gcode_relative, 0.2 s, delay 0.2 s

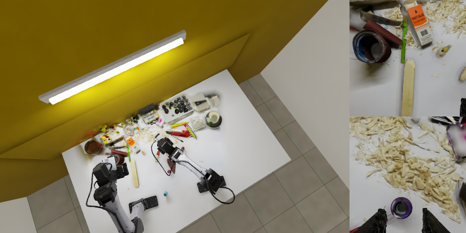R 374 22 112, 52 32 -79, 51 -86 0, 31. L 277 288 297, 44 -4 -90, 0 -100 4, 94. Camera 205 -34 1314, 26 -7 -96, -27 -96 0

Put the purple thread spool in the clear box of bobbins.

T1 G91 G1 X0.3 Y0.2 Z0.5 A0.0 B0.0 C0.0 S30.7
